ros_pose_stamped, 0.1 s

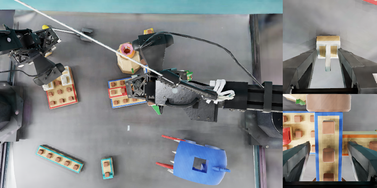R 96 -56 136, 28 5 -96, 19 -98 1, 47. L 219 318 32, 21 15 -97, -58 81 0, 27. Camera -13 -23 721, 12 0 -99, 2 -100 0
right_pose: {position: {x: 0.0956, y: -0.0562, z: 0.1364}, orientation: {x: -0.985, y: -0.093, z: -0.142, w: 0.010}}
right_gripper: {position: 0.0470}
left_pose: {position: {x: 0.2193, y: 0.3180, z: 0.0320}, orientation: {x: -0.303, y: 0.944, z: 0.039, w: 0.123}}
left_gripper: {position: 0.0268}

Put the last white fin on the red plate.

right_pose: {position: {x: 0.0956, y: -0.0560, z: 0.1364}, orientation: {x: -0.985, y: -0.093, z: -0.142, w: 0.011}}
right_gripper: {position: 0.0476}
left_pose: {position: {x: 0.2192, y: 0.3183, z: 0.0319}, orientation: {x: -0.304, y: 0.944, z: 0.039, w: 0.124}}
left_gripper: {position: 0.0000}
